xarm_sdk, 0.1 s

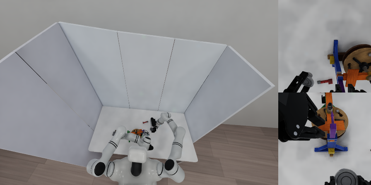R 399 -163 116, -6 33 -94, 100 9 -3, 54. L 335 -67 177, 50 4 -86, -8 100 0, 20. Camera -51 -41 1334, 63 2 -77, 2 -100 -2
right.set_servo_cartesian([398.8, -163.1, 115.9, -178.1, -19.7, 94.4])
right.set_gripper_position(736)
left.set_servo_cartesian([335.0, -67.4, 177.5, -179.9, 30.4, -175.2])
left.set_gripper_position(281)

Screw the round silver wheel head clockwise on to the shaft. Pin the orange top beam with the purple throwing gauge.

right.set_servo_cartesian([398.8, -163.2, 115.7, -178.2, -19.7, 94.4])
right.set_gripper_position(172)
left.set_servo_cartesian([325.6, -61.3, 196.9, -172.0, 28.3, -171.3])
left.set_gripper_position(276)
